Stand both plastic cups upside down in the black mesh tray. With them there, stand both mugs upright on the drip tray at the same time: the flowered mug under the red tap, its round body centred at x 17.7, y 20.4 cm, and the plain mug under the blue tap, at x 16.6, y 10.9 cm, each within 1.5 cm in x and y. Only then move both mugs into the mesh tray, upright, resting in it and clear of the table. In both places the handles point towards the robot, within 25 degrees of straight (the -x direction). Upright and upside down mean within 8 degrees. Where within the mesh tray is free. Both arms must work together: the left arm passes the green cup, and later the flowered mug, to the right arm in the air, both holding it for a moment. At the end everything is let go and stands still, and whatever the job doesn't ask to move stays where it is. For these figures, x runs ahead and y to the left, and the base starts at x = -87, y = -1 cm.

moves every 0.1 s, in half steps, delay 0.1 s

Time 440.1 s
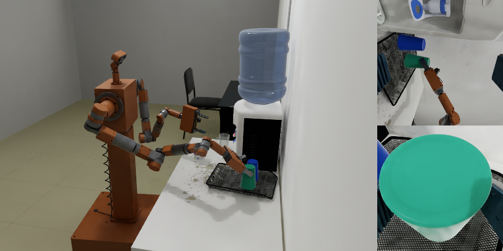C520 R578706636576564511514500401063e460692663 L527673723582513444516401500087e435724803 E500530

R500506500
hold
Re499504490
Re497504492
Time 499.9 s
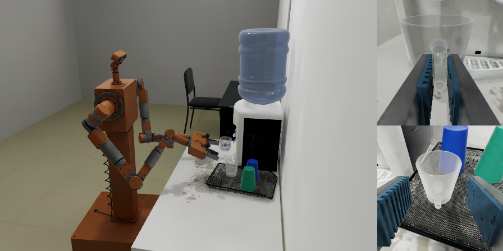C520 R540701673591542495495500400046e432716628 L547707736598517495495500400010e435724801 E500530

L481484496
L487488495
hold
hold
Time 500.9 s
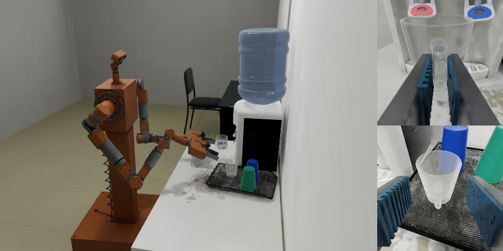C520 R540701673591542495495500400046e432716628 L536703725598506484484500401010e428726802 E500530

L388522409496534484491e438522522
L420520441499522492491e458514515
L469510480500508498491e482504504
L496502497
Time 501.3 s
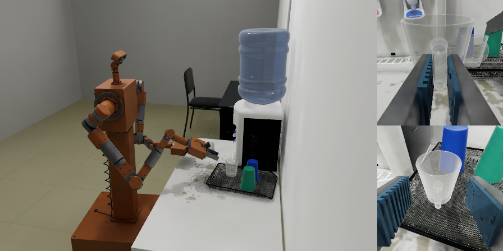C520 R540701673591542495495500400046e432716628 L519707711594498466466501406010e419729805 E500530

hold
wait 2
R500494502e503500512
R501478510498504500500e517500538
R497458523494510503500e535496572
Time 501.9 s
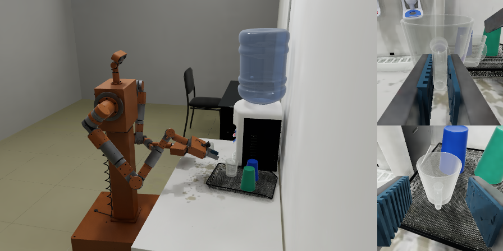C520 R540699673590543493493499400046e435715633 L519707711594498466466500406010e419729805 E500530

R488444534495510507500e547490601
R479436545497510512500e549482623
R464440551498510518500e547470637
R447446561503506522500e536464643
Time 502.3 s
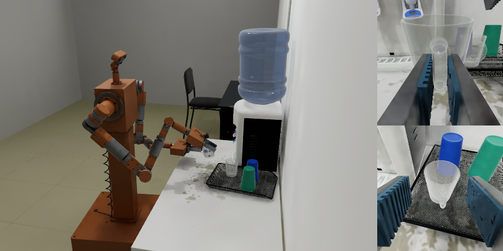C520 R535688680584552483484493401046e443712656 L519707711594498466466500406010e419729805 E500530

R436456566507504523500e525458640
R430468567509500525500e513454627
R431476565511496525500e505456608
R444484553511496521500e500464583
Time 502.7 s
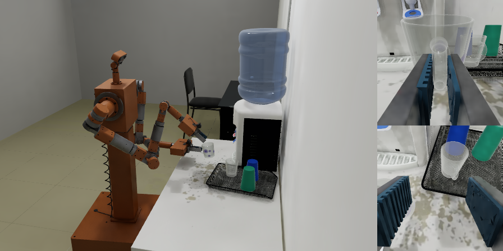C520 R519681693571568485484495401046e447704681 L519707711594498466466500406010e419729805 E500530

R466490534505498511500e498478549
R488494516e498492518
R498498504
hold
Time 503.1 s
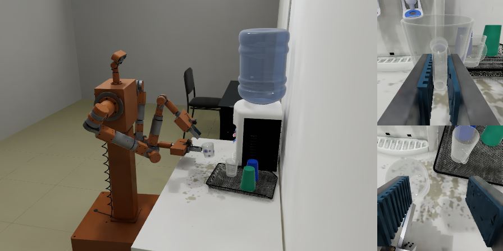C520 R515680697568572488485497401046e447700690 L519707711594498466466500406010e419729805 E500530

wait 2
R503510506500500500506
R508518513500500500506
R505514509
R505514509500500500507
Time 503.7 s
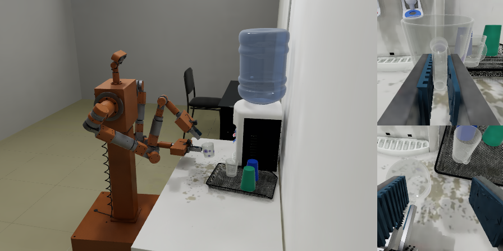C520 R516682698568572487485497401051e446701689 L519707711594498466466500406010e419729805 E500530

R508518515500500500507e497510490
R505516511e502506486
R507514507500500500507
R508518513500500500507
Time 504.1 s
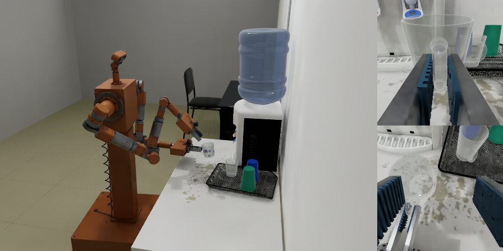C520 R518684701569572488485497401062e445703689 L519707711594498466466500406010e419729805 E500530

R505514509
R505514509500500500507
R508520515500500500507
R505514511e501504490
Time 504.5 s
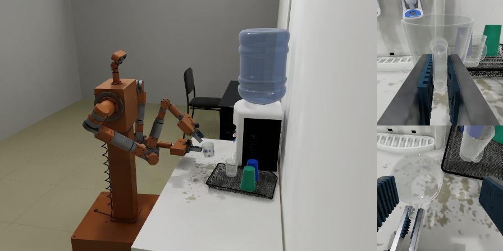C520 R520688703569572487485497401071e443704689 L519707711594498466466500406010e419729805 E500530

R505514509500500502506e503504488
R509518511500500500506
R505514509
R505514507500500500507
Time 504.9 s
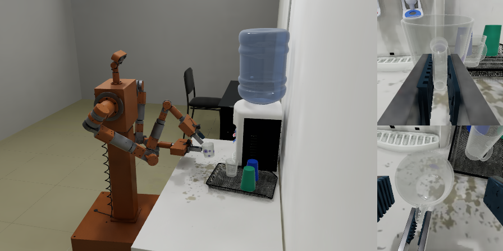C520 R521691706568572488485497401077e442705688 L519707711594498466466500406010e419729805 E500530

R509518511500500500507
R505514507
R507514505500500500505
R511516507500500500505e503504488
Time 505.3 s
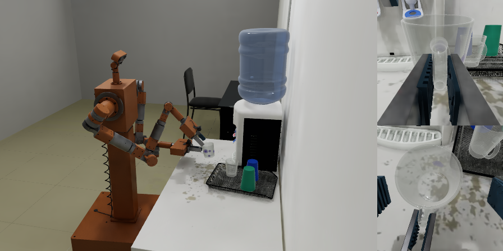C520 R523694708569572488485497401086e441706688 L519707711594498466466500406010e419729805 E500530

R507514505e506502487
R508514499
R510514501
R510514501
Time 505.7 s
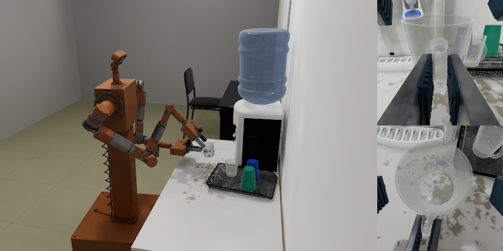C520 R525697708569572488485497401087e441707686 L519707711594498466466500406010e419729805 E500530

R508510501
R506508499
R506508499
R506510499
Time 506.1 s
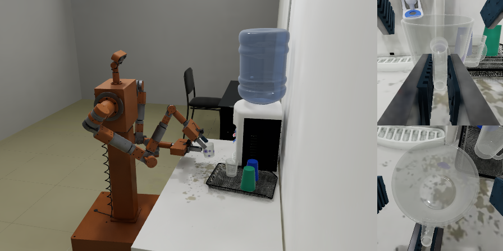C520 R527699708569572488486497401087e441708686 L519707711594498466466500406010e419729805 E500530

R506508499
R506506497
R506506497
R504506500
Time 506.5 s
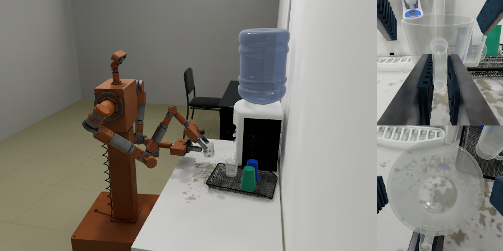C520 R528700708569572488486497401087e441708685 L519707711594498466466500406010e419729805 E500530

R504506500
R504506500
R504506500
R506508499
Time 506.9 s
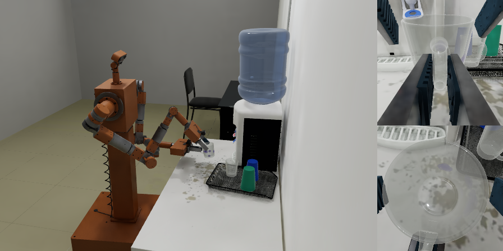C520 R529701708569572488486496401087e441708685 L519707711594498466466500406010e419729805 E500530

R506508499
R506508499
R506506497
R502504498500500500492
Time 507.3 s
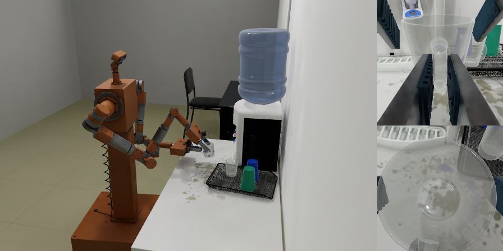C520 R530702708569572488486496401087e441709684 L519707711594498466466500406010e419729805 E500530

R500502500500500500492
R500500500500500500485
R500500500500500500485
R500500500500500500485
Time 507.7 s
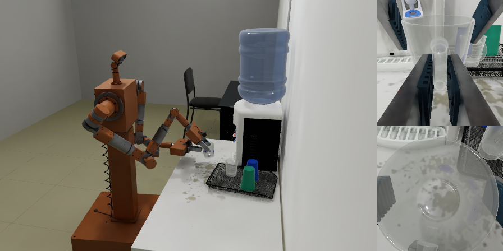C520 R530703708569572488486496401073e440709684 L519707711594498466466500406010e419729805 E500530

R500500500500500500485
R500500500500500500492
R500500500500500500492
R500500500500500500492
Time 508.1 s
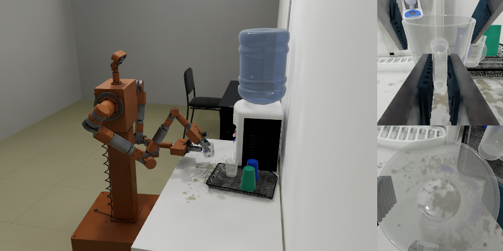C520 R530703708569572488486496401073e440709684 L519707711594498466466500406010e419729805 E500530

hold
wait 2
L500502500500500500537
L500500500500500500537
L500500500500500500529
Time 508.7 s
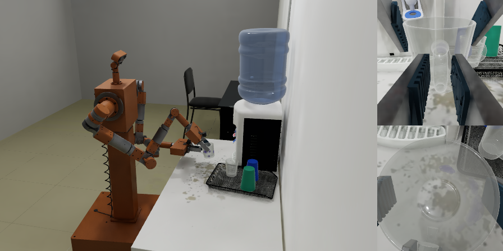C520 R530703708568572487486496401073e440709684 L519706711594498466466500406029e419729805 E500530

L500502500500500500516
hold
hold
hold
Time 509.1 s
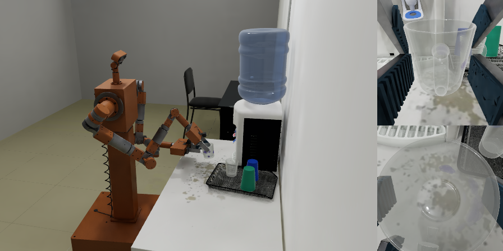C520 R530704708568572487486496401073e441708684 L519706711594498466466500406046e417729805 E500530

hold
R506492497 L490492503
R511482493 L481486508
R513478490 L479486511e446502486
R509484495 L485492506e441500481
R509484495 L485494508
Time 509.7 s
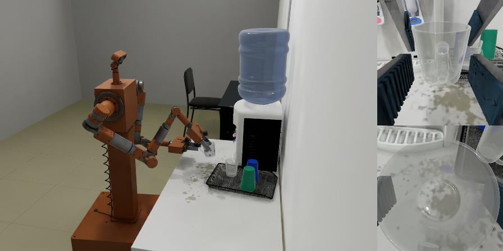C520 R532700706568572487485497401073e443706684 L515703713594497466466500406046e412730804 E500530

R513480492 L481490510
R515478490 L479486511
R509484493 L485490508e456496487
R504492498 L494498503e466496484
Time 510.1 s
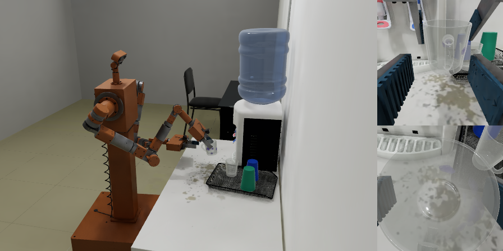C520 R534696705568572487485497401073e446704684 L512700714594497465465500406046e406730803 E500530

hold
hold
hold
R503498494e502498500
R511492476500500502490e506494501
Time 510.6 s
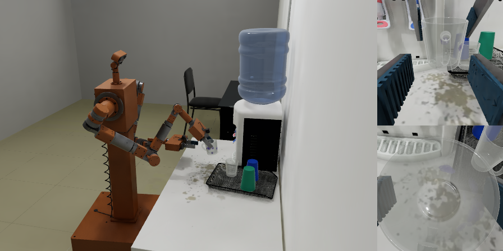C520 R535696704568572488486497401073e447703683 L512700714594498466466500406046e403729802 E500530

R521486455498498504490e512488501
R528480432499498506490e516482498
R532478416501498506490e520478498
R532480401501496506490e522476497
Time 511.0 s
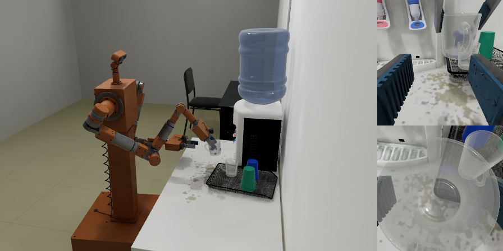C520 R540692691565575489488495401073e450700683 L512700714594498466466500406046e403729802 E500530

R529484394501494508490e526472495
R525490390501492510490e528468495
R519498391503490510490e528468495
R512508398505490509490e525470491
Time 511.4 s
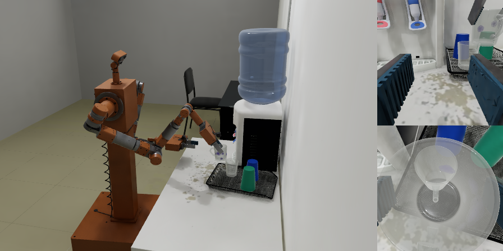C520 R546690667560580493496495400073e455694682 L512700714594498466466500406046e403729802 E500530

R507514408505490507490e523472491
R504518421505488505490e519474492
R500520436507488505490e517476492
R498520450506490503490e515480494
